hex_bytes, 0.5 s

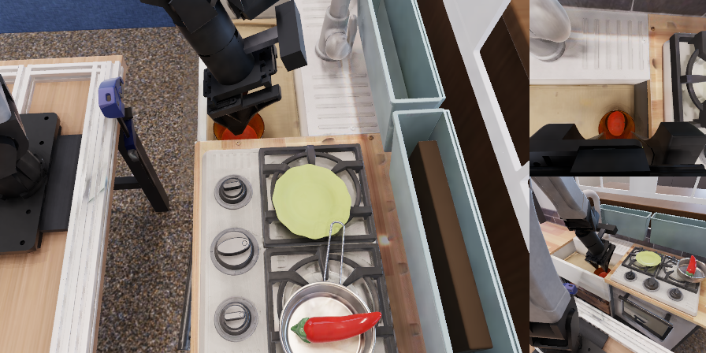R -45 537 374, 39 92 -5, 6 -7 -100, 47. Camera 506, 0 89 45, 100 0 0

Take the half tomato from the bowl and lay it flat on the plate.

7537DA9AE8046DF7F3616
